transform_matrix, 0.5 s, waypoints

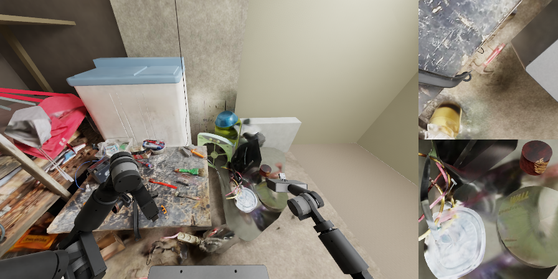R 628 -392 73, 75 1 -66, -3 -100 -4, 86. L 420 248 163, 1 0 -100, -72 -69 -1, 86. Base. Head 0 37. Camera 147 -1 754, 79 -1 -62, -1 -100 0
right matrix: 0.663 -0.028 0.748 0.628 -0.049 -0.999 0.005 -0.392 0.747 -0.040 -0.663 0.073; gripper: 0.086
left matrix: 0.689 -0.725 0.008 0.420 -0.725 -0.689 0.001 0.248 0.005 -0.006 -1.000 0.163; gripper: 0.086
base: 0.000 0.000 0.000
head: 0.000 0.653

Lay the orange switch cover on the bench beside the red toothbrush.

right matrix: 0.663 -0.029 0.748 0.628 -0.049 -0.999 0.005 -0.392 0.747 -0.040 -0.663 0.073
left matrix: 0.690 -0.724 0.008 0.420 -0.724 -0.690 0.000 0.248 0.005 -0.006 -1.000 0.164
base: 0.025 0.001 -0.022
